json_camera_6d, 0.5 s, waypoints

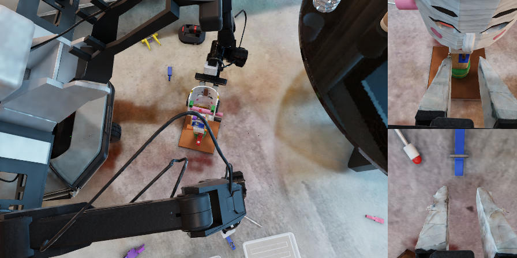R 63 266 877, 11 51 85, -86 48 -17, 26. L 41 -102 915, -23 97 5, -97 -23 7, 31. Camera 987, 0 -33 -94
{"right": {"position": [0.063, 0.266, 0.877], "rotation": [0.493, 0.716, -0.495, -0.863, 0.476, -0.170], "gripper": 0.026}, "left": {"position": [0.041, -0.102, 0.915], "rotation": [-0.079, 0.035, -0.996, -0.971, -0.228, 0.069], "gripper": 0.031}}

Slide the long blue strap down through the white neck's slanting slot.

{"right": {"position": [0.064, 0.275, 0.893], "rotation": [0.495, 0.715, -0.493, -0.860, 0.484, -0.161], "gripper": 0.026}, "left": {"position": [0.041, -0.103, 0.915], "rotation": [-0.079, 0.036, -0.996, -0.971, -0.228, 0.068], "gripper": 0.029}}
